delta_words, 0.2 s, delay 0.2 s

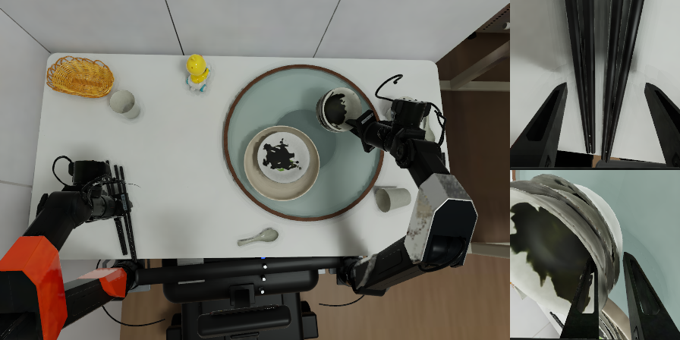R 299 780 263, -43 75 51, 47 66 -58, 18. L -325 824 35, 0 100 3, 97 -1 26, 61. Camera 853, 5 98 17, 100 -5 0

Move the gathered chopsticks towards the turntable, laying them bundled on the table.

R left 2 down 4 away 1 tipaway 1 tipleft 1 close 18 L right 0 tipaway 0 open 1
